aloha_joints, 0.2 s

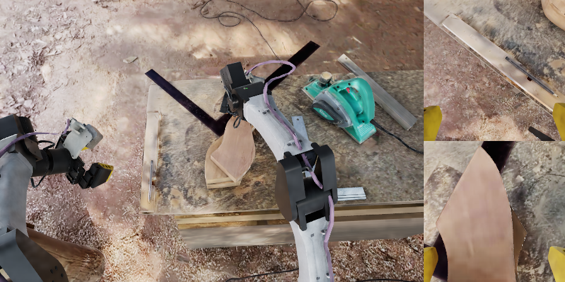R joints 17 133 117 -49 21 35, 540 -127 105, 48 -23 -85, -40 -92 3, 94. L joints 25 98 79 -58 41 69, 364 283 175, 43 -52 -74, -75 -66 3, 93. Camera 45 5 814, 48 -2 -88, -4 -100 0
[0.441, 1.711, 1.370, -1.010, 0.717, 1.196, 0.98, 0.294, 2.323, 2.036, -0.853, 0.368, 0.615, 0.99]

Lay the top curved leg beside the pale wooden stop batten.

[0.479, 1.678, 1.392, -1.051, 0.670, 1.190, 0.99, 0.305, 2.329, 2.011, -0.826, 0.345, 0.608, 0.99]
